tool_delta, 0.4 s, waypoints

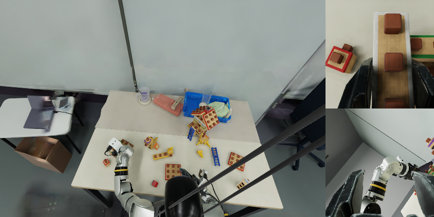R 125 844 308, -72 -43 54, -1 79 61, 49. L -267 933 462, -62 69 36, 51 1 86, 32. Camera 1016, 2 75 66, 100 -3 0

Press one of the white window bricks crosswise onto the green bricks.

R500500500500500500499 L494501503500500500468
